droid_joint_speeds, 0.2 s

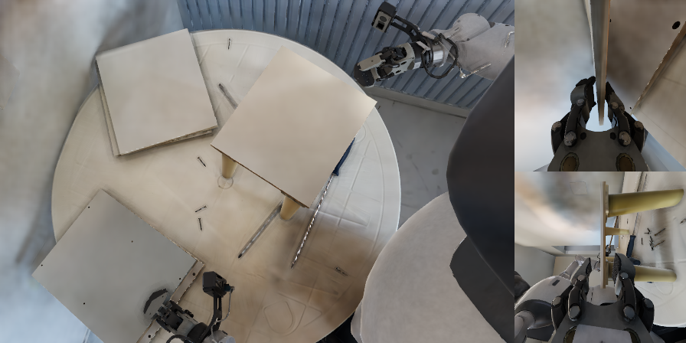R joints -81 -38 65 -55 64 -39 77, 359 -327 155, 51 86 0, 1 0 -100, 39. L joints 27 -44 47 -98 120 57 -77, 353 320 85, 93 11 -35, -35 -4 -94, 14. Camera 216 163 1075, 17 -18 -97, -74 -67 0

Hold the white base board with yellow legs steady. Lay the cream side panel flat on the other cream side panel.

[0.00, 0.00, 0.00, 0.00, 0.00, 0.00, 0.00, 0.67, 0.00, 0.00, 0.00, 0.00, 0.00, 0.00, 0.00, 1.00]
